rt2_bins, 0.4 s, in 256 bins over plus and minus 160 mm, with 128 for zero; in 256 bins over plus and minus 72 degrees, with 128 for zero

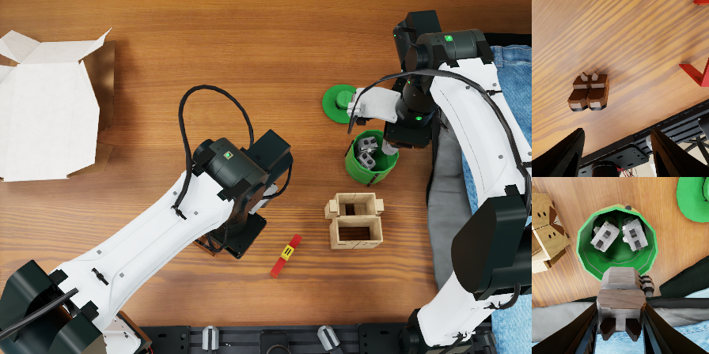R 349 -219 149, 0 -5 -100, 97 -24 1, 32. L 177 80 133, -10 7 -99, -60 -80 0, 50. Camera 29 35 866, 32 -3 -95, -1 -100 2

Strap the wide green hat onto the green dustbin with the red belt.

0 127 130 122 125 129 133 183 119 56 125 133 135 126 128
